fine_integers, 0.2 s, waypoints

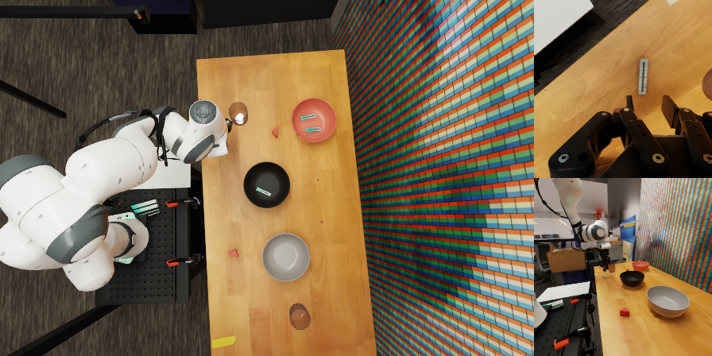R 341 347 76, 0 -1 -100, 56 83 0, 40. Camera 502 87 1246, 0 11 -99, 100 1 1
34096,34672,7556,9093,30009,-89,4017

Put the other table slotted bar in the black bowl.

34156,34848,7607,9058,30028,-108,3985
